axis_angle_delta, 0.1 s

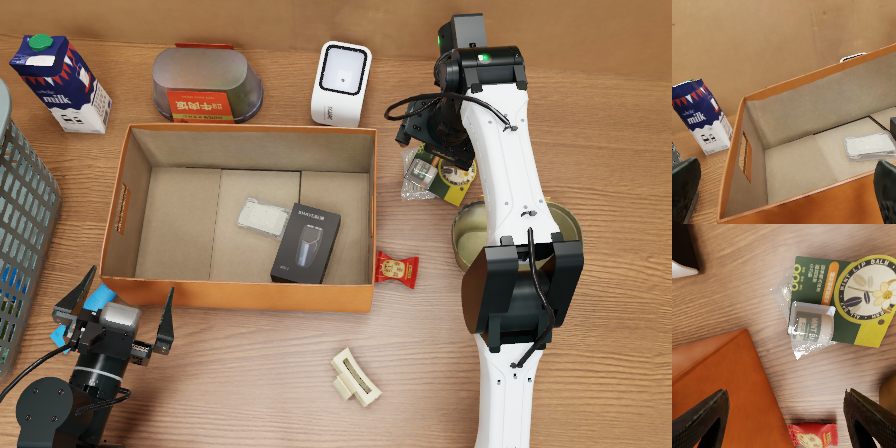R 495 -154 136, 12 18 -98, -27 -94 -21, 66. L 242 230 189, 99 -13 -10, -15 -95 -28, 94. Camera 64 -44 923, 36 2 -93, 6 -100 0

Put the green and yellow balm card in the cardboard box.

right position: 0.2 -1.8 -1.5; rotation: -0.34 0.32 -0.88 5.6; gripper: 6.6
left position: 0.0 0.0 0.0; rotation: -0.06 -1.00 0.01 0.1
